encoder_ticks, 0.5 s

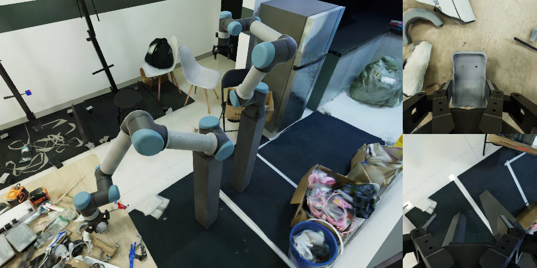R joints -203 -116 116 -89 -89 17, 332 -244 516, 0 1 -100, -65 -76 -1, 85. L joints -112 -31 83 -142 -90 67, 133 956 40, -1 -1 -100, 3 -100 1, 46. Camera -627 962 1265, 50 -51 -70, -72 -69 0
-264,726,3365,1032,1032,2247,85,777,1699,2988,437,1025,2809,46

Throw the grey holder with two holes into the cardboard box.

-264,726,3365,1032,1032,2247,85,777,1645,2999,478,1025,2809,6
